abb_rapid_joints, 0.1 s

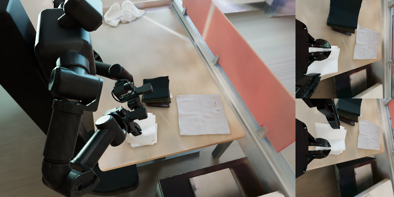R joints 31 -46 29 -138 -72 24 -65, 198 -168 130, 42 1 -91, -13 -99 -7, 9. L joints 5 8 -45 -116 64 52 75, 256 -61 130, 41 -13 -90, -15 -99 7, 9. Camera 116 -663 1122, 15 57 -81, 97 -25 0
T_ROB_R: MoveAbsJ [30.8,-46.3,29.0,-138.0,-72.1,24.0,-64.9], vmax, fine, tool0;
T_ROB_R: g_MoveTo 9.3;
T_ROB_L: MoveAbsJ [4.5,8.2,-44.7,-115.5,64.4,52.2,74.8], vmax, fine, tool0;
T_ROB_L: g_MoveTo 9.2;

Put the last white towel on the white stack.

T_ROB_R: MoveAbsJ [30.8,-44.1,28.8,-130.2,-68.0,23.2,-58.4], vmax, fine, tool0;
T_ROB_R: g_MoveTo 0.0;
T_ROB_L: MoveAbsJ [2.5,8.9,-47.9,-107.5,60.6,45.6,69.4], vmax, fine, tool0;
T_ROB_L: g_MoveTo 0.0;
